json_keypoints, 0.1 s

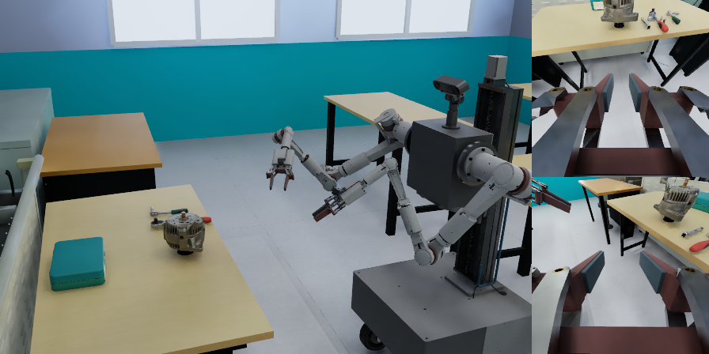R 658 -261 119, 44 74 -50, 85 -52 -1, 51. L 624 42 114, 78 -19 -60, -24 -97 0, 23. Base. Camera 1410 1656 913, -32 -88 -34, -94 34 0
{"right": {"points": [605.3, -349.9, 179.5, 628.3, -242.5, 119.7, 688.7, -279.3, 118.7]}, "left": {"points": [530.5, 65.1, 185.4, 618.8, 21.1, 113.8, 629.3, 62.6, 114.0]}, "base": [0.0, 0.0, 0.000]}

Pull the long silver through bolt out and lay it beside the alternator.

{"right": {"points": [609.0, -343.4, 211.9, 622.8, -233.3, 153.7, 687.6, -265.3, 153.3]}, "left": {"points": [526.5, 33.0, 222.7, 614.9, -13.8, 153.1, 626.3, 26.6, 153.1]}, "base": [0.0, 0.0, -0.001]}
